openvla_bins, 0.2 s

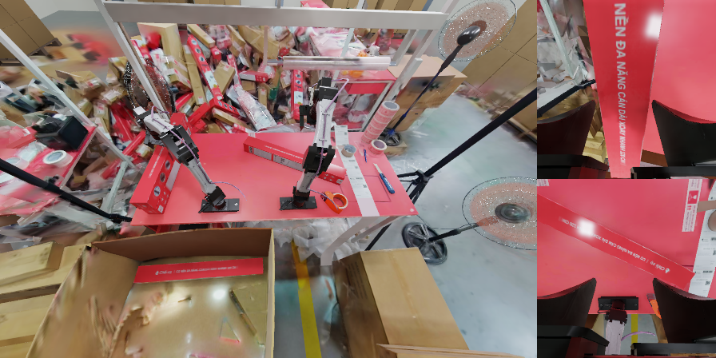R 212 -263 877, -5 6 100, 100 -1 5, 87. L -609 -177 971, -29 22 93, 95 15 26, 87. Camera 902, 3 -55 -83

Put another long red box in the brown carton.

128 128 128 128 128 128 255 127 131 132 127 137 123 255
